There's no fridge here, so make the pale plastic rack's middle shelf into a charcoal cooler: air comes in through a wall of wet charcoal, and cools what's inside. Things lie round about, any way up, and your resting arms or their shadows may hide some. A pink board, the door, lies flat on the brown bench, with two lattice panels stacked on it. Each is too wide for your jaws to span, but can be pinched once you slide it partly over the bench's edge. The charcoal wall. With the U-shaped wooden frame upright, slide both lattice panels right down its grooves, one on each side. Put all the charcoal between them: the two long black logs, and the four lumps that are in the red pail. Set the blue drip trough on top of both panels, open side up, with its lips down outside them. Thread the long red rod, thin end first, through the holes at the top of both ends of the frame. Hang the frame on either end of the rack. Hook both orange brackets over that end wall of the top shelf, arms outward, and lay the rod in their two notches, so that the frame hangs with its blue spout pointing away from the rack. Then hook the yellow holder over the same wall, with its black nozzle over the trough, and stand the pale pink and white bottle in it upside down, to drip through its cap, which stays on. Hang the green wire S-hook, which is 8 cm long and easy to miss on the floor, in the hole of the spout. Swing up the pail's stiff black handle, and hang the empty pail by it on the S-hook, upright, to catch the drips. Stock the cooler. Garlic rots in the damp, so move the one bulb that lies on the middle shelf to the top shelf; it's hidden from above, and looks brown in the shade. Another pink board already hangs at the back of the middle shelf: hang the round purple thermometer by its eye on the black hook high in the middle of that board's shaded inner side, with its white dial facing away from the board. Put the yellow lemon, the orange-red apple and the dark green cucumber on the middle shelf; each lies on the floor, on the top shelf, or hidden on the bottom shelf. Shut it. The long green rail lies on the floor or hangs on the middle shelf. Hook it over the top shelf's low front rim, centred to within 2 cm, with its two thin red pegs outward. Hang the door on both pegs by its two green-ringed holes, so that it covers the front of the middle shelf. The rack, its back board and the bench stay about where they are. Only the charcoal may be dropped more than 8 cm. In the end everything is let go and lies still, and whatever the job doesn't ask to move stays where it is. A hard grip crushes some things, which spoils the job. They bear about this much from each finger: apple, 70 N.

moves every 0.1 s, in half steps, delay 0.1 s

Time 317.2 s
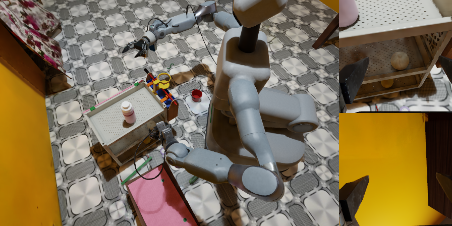C560 R441682439446487417584495447086e566690540 L481748367464556575590500544087e575659271

R455458500512504513500e463486490
R481482502504502505500e487494495
R493496501
R497498501
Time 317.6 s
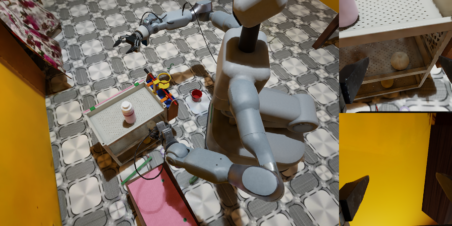C560 R436677439446489417584502445086e559688538 L481748367464556575590500544087e575659271

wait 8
R498506490500498500500e493500496
R497528462500490496500e473500486
R495560426503480490500e447498473
R497588395508474488500e423492458
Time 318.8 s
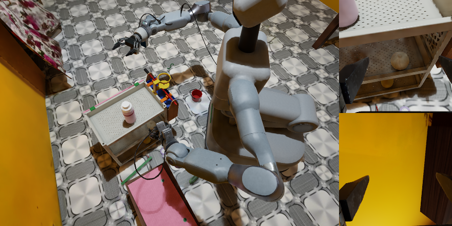C560 R435682432452491413588500452086e553687534 L481748367464556575590500544087e575659271

R504606378513468488500e408482446
R515620370517462489500e399472433
R520628378525462490500e396462422
R522630395532464494500e403452417
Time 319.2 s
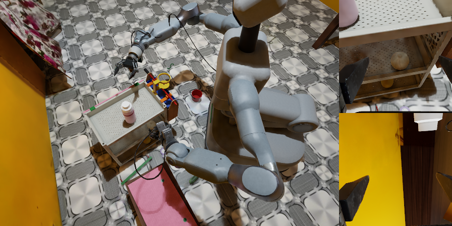C560 R439705405477504403597497477086e534683522 L481748367464556575590500544087e575659271

R523620420535466498500e414446413
R520604447536468500500e428444416
R513584471532474503500e443448426
R502560487527482505500e462458442
